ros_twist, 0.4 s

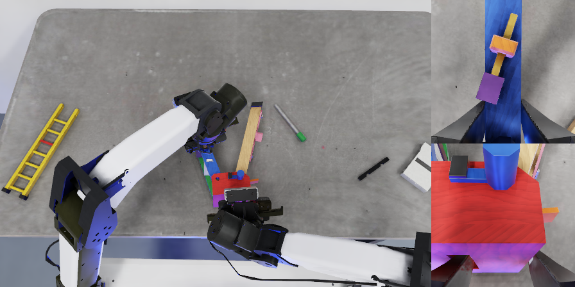R 220 -41 67, 70 7 -71, 9 -100 0, 41. L 354 57 111, 27 12 -95, 38 -93 0, 26. Camera 13 15 839, 41 1 -91, 2 -100 0

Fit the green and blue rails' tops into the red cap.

right_twist: {linear: {x: -0.001, y: 0.000, z: 0.000}, angular: {x: -0.02, y: 0.01, z: 0.01}}
right_gripper: {position: 0.057}
left_twist: {linear: {x: 0.001, y: -0.002, z: 0.000}, angular: {x: 0.00, y: 0.00, z: 0.00}}
left_gripper: {position: 0.000}
